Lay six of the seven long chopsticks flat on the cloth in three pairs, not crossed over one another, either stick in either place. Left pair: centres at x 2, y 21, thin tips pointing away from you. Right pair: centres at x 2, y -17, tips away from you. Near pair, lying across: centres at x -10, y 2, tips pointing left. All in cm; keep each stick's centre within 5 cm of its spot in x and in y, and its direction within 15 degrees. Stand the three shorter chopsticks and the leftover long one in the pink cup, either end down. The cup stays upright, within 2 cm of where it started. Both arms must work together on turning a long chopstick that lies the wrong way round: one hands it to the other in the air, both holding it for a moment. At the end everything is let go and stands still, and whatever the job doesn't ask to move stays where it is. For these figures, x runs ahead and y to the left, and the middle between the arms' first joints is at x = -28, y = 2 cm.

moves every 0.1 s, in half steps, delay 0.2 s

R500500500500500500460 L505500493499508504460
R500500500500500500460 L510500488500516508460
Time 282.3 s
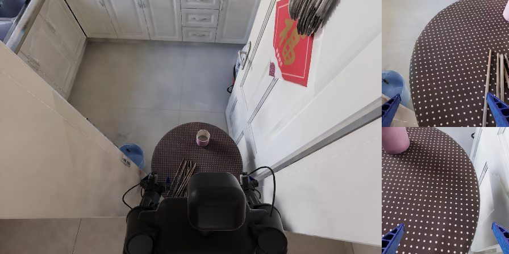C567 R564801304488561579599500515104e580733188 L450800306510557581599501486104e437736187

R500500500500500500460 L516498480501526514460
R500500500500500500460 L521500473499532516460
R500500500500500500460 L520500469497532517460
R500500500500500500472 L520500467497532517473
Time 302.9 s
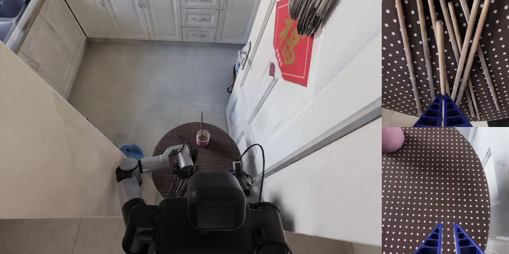C567 R558803314494574567600500509016e586751209 L482816302494599484593500464005e428733295

hold
L510488520508500498496
L523480540517500494496
L530472555523500491496
L533468558525498491496
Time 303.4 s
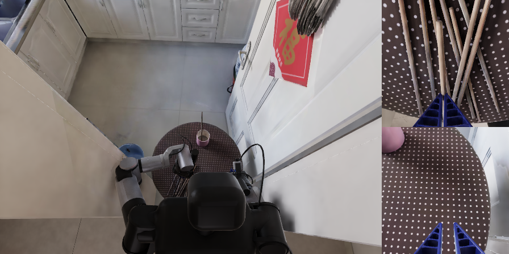C567 R558803314494574567600500509016e586751209 L484814305495599490593501464005e429732296

L530470555523498491496
L530468553521500492496
L531464557523498493496
L532464556523498491496
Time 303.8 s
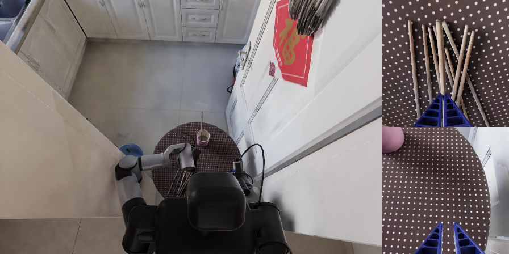C567 R558803314494574567600500509016e586751209 L490809317501600506594501465005e429729297

L538456562527500490496
L543446575532498489496
L548438580534498487496
L547438576534498487496
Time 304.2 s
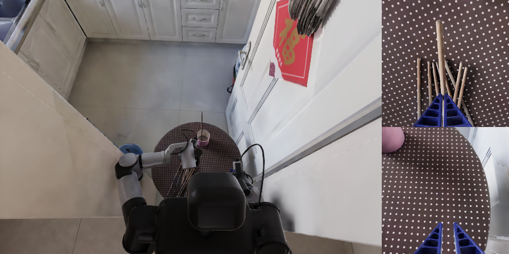C567 R558803314494574567600500509016e586751209 L497800331507596526594502467005e430727300

L544434574534498487496
L544432572532500489496
L544428572532500489496
L544426570532498487496
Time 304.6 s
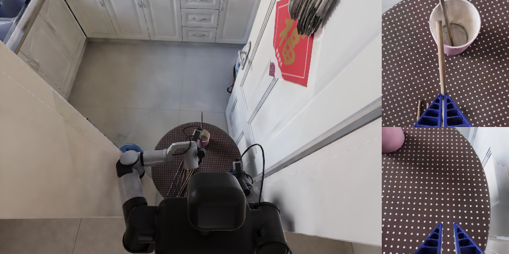C567 R558803314494574567600500509016e586751209 L505786347514586549595502469005e433724302

L539424569532498487496
L539422567532498489496
L537420566534496489496
L536418564534498487496
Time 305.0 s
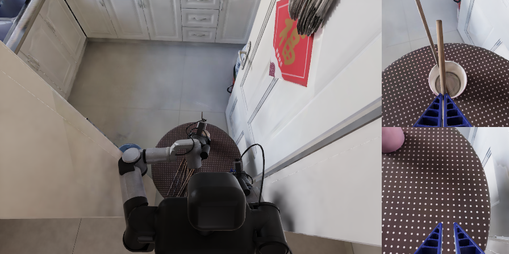C567 R558803314494574567600500509016e586751209 L514771361520570569596502471005e436721304

L532454553529498490496
L528488545525498493496
L515538521512500497496
L499570504
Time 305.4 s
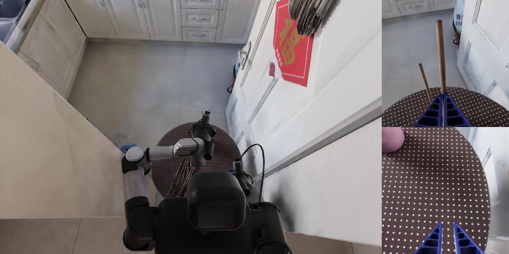C567 R558803314494574567600500509016e586751209 L521759374524550583596500472005e440722305

L496570499
L498566498
L500570498
L497566497
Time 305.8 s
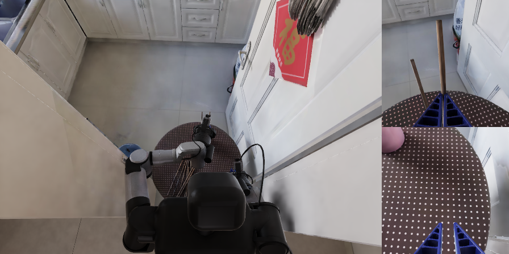C567 R558803314494574567600500509016e586751209 L521772375524549584596500472005e442727302

L498560498
L498558500
L498538498498500500514
L498514498498498500509
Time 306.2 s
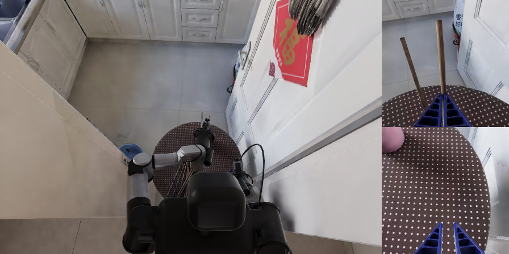C567 R558803314494574567600500509016e586751209 L521784374524549584596500472005e443732300

L500500500500500500505
hold
hold
hold
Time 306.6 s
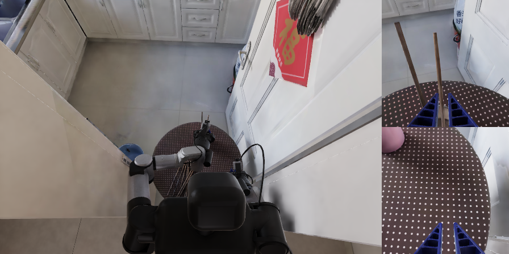C567 R558803314494574567600500509016e586751209 L521786374524550583596500472013e443734299

L497488488
L493476477
L490458463
L488448453
